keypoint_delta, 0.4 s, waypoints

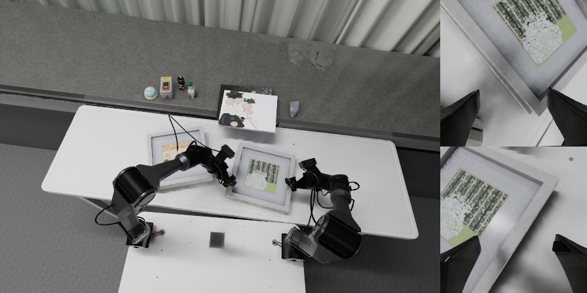R 338 918 337, -30 83 47, 93 15 32, 85. L 51 918 343, 46 89 1, 55 -28 -79, 85. Camera 1001, 2 89 46, 100 -2 0

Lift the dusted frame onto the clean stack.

R487509471484484495470501497 L517501504497505512509490513
